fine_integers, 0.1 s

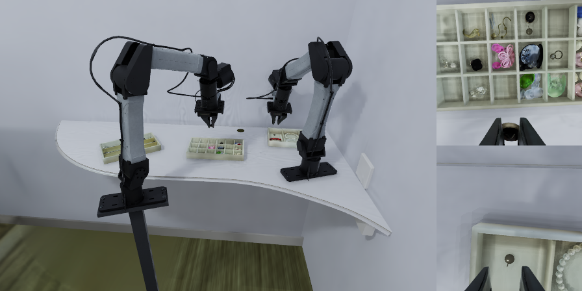R 309 -315 70, 31 -5 -95, -27 -96 -3, 20. L 202 11 144, 26 -11 -96, -35 -94 1, 12. Camera -669 202 561, 84 -21 -50, -24 -97 0
30882,-31472,7028,30635,-4275,4935,2046,20157,1131,14363,30060,-5350,4260,1222

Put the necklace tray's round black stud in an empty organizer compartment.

30255,-31767,5822,30108,-4964,4518,1997,20701,-114,14261,30057,-5111,4986,668
